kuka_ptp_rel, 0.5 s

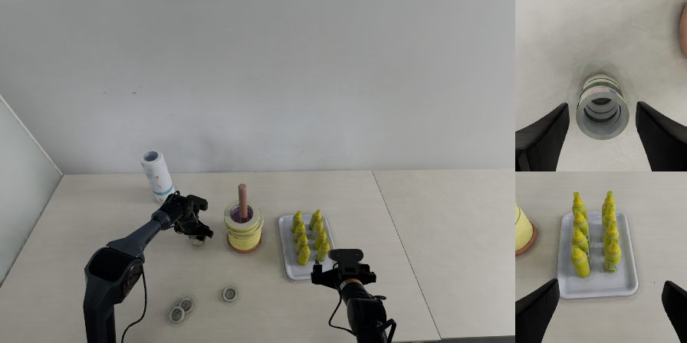R joints -3 38 -27 3 36 -4, 217 -303 204, 76 -5 -65, -4 -100 3, 99. L joints -23 119 -89 -1 58 2, 402 133 64, 12 -5 -99, -42 -91 0, 62. Camera -92 -54 963, 66 -4 -75, -4 -100 2

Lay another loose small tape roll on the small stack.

R: GRIP(99.7)
L: PTP_REL {A1 -1.08, A2 -4.95, A3 0.64, A4 0.24, A5 4.15, A6 -1.14}
L: GRIP(62.9)
